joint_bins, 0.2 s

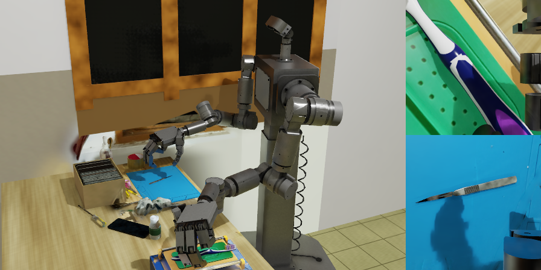R joints -85 103 -143 97 127 41 39, 497 -48 101, 1 14 -99, -99 14 1, 67, tips -59 -54 144, -77 -130 143, -53 -149 141, -6 -90 63. L joints -97 -99 -126 90 -81 34 -71, 438 695 122, 0 10 -99, -7 99 10, 21, tips -57 93 118, -58 119 116, -33 138 122, -11 105 33. Camera 530 1773 889, -10 -93 -34, -99 11 0

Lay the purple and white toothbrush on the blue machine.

128 128 128 128 128 128 128 143 128 128 128 128 128 128 128 128 128 128 128 128 126 125 126 132 126 125 135 65 128 124 132 127 131 130 125 136 131 128 128 128
